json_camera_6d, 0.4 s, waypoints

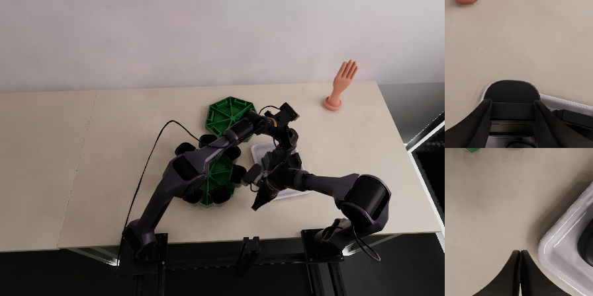R 150 179 989, -9 45 89, 65 -65 39, 0. L 241 -57 982, 65 11 75, 40 79 -46, 39. Camera 1010, -1 -50 -86
{"right": {"position": [0.150, 0.179, 0.989], "rotation": [-0.757, -0.611, 0.232, 0.648, -0.655, 0.390], "gripper": 0.000}, "left": {"position": [0.241, -0.057, 0.982], "rotation": [0.640, -0.605, -0.473, 0.403, 0.789, -0.464], "gripper": 0.039}}

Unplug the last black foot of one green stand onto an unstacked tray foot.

{"right": {"position": [0.151, 0.180, 0.989], "rotation": [-0.757, -0.610, 0.235, 0.648, -0.654, 0.390], "gripper": 0.000}, "left": {"position": [0.239, -0.052, 0.988], "rotation": [0.635, -0.603, -0.482, 0.395, 0.790, -0.468], "gripper": 0.027}}
